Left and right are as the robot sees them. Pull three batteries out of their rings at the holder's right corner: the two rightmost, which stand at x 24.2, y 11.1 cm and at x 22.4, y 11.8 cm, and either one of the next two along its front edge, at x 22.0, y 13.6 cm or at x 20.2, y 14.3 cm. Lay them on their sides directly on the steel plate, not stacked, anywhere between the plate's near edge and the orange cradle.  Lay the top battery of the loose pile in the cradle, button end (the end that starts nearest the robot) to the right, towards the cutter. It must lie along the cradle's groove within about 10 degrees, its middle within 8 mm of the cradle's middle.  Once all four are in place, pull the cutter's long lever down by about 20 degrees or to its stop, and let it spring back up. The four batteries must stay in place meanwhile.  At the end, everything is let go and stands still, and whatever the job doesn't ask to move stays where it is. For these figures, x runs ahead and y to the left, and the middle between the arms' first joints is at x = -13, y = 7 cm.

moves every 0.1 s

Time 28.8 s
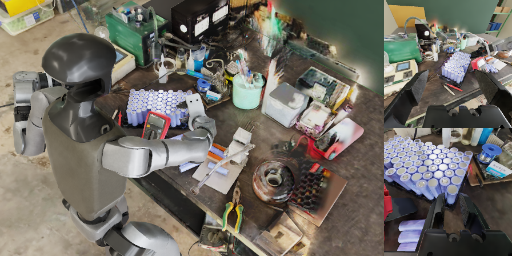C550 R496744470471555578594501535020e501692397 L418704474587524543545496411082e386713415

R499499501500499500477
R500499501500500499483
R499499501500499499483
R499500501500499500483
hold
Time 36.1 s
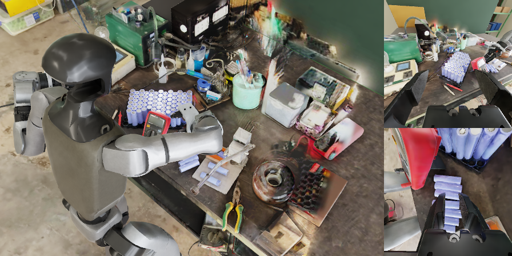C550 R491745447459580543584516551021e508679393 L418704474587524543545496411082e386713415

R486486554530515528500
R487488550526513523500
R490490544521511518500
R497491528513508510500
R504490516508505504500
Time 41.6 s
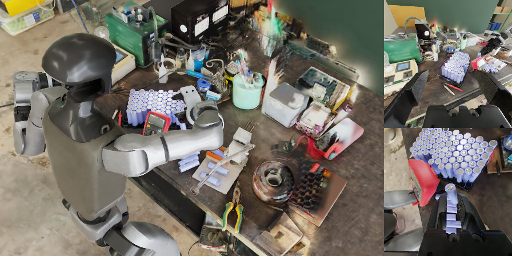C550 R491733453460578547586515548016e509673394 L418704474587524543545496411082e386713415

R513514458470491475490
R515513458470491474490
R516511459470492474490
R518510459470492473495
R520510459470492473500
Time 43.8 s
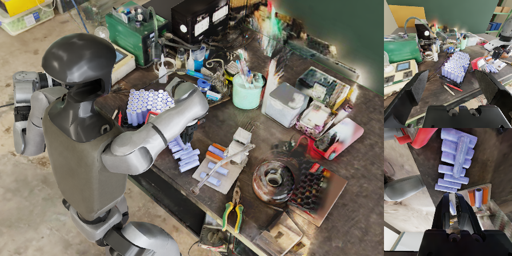C550 R495738434500600491579505561018e499664407 L418704474587524543545496411082e386713415

R492510520504508507523
R488512527505510509505
R487513531506512510500
R488513533506513511500
R491510528506511509500
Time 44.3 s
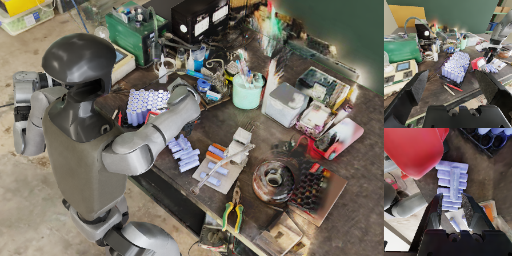C550 R490744444486599498586513549031e494672411 L418704474587524543545496411082e386713415

R494507524505509507500
R499503513503505504500
R500501507502502502500
R503500501
hold
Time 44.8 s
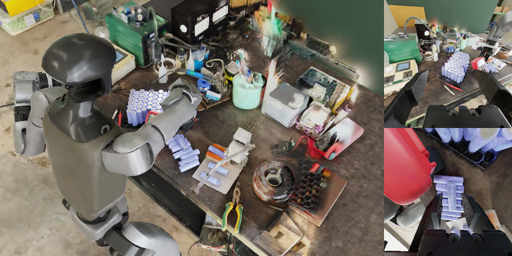C550 R489745449481598502588516544031e490676413 L418704474587524543545496411082e386713415

hold
hold
hold
R500504500500500500494
R499507500500499500494
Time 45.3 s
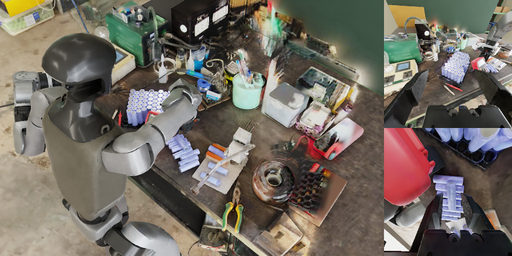C550 R489746449481598502588516544028e490677413 L418704474587524543545496411082e386713415

R499510501
R498512501
R499511502
R500509502
R501505502
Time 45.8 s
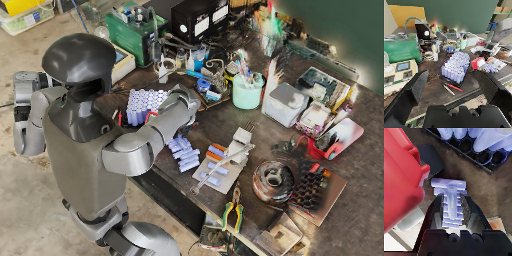C550 R488751449481598502588516545026e488681414 L418704474587524543545496411082e386713415

R502502501
R501500500500499500474
R500500500500499500474
R500500500500499500483
R500500500500500499483
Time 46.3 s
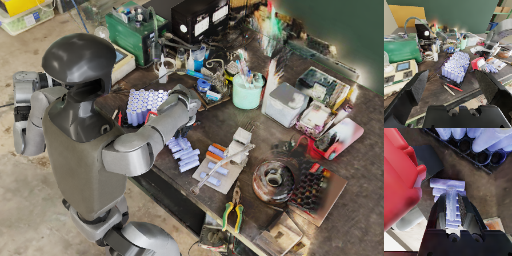C550 R488751450481598502588516545018e487682414 L418704474587524543545496411082e386713415

R500500499500500500483
hold
hold
hold
hold
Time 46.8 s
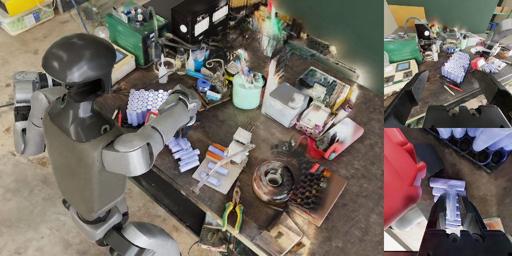C550 R488751449481598502588516545018e488681413 L418704474587524543545496411082e386713415

R499492500500499499490
R499484500
R505478489500492497490
R511477477500486495490
R519486460500478493490
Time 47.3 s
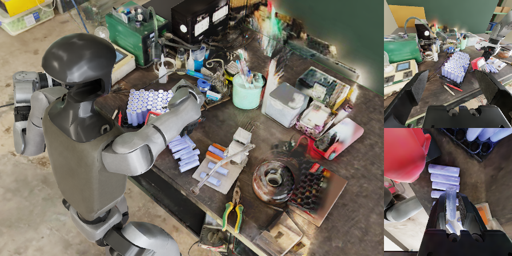C550 R494744444487599501584510553018e496672409 L418704474587524543545496411082e386713415

R519495450499472491490
R525503446500470490490
R526504447500470490490
R524509460501479494490
R521513473500487497490
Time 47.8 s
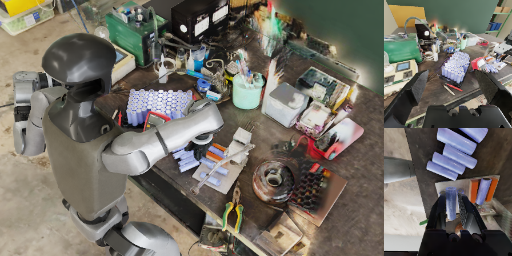C550 R506745423500600498563501578018e508664396 L418704474587524543545496411082e386713415

R512511489501494500490
R506505496500497500490
hold
hold
R498500502
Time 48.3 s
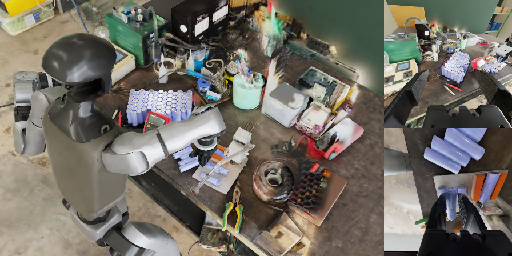C550 R509747420501600498560501580018e509665394 L418704474587524543545496411082e386713415

R499500502
R499500502
hold
hold
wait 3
R498503501502498503490
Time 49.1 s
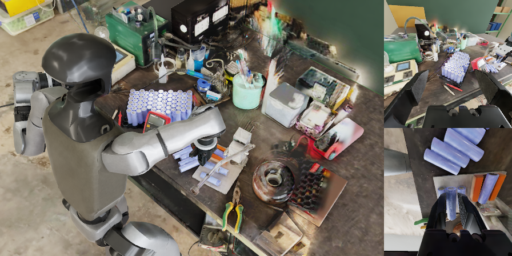C550 R509747421500600499559501581018e509666394 L418704474587524543545496411082e386713415

R497507502504496506490
R498512503505496506490
R500516504504496504490
R501515503503498502490
R501512503
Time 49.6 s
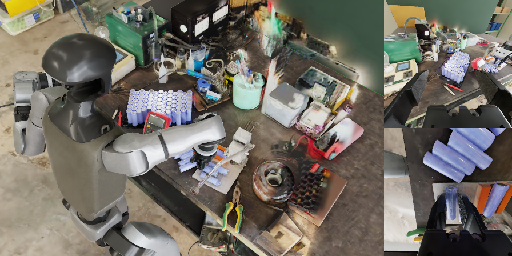C550 R507753421493600503555502583018e510670393 L418704474587524543545496411082e386713415

R502505501
R501502501
R501500501500500500514
R501500500500500500505
hold
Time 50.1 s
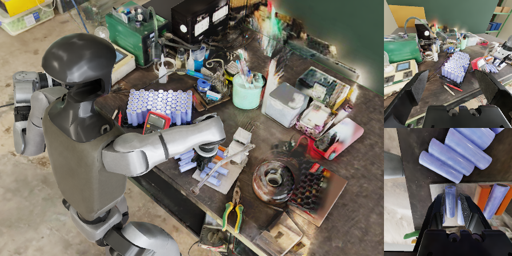C550 R508754422493600504555501583024e510671393 L418704474587524543545496411082e386713415

hold
hold
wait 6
R500492500
R500485500
R504473498496500494477
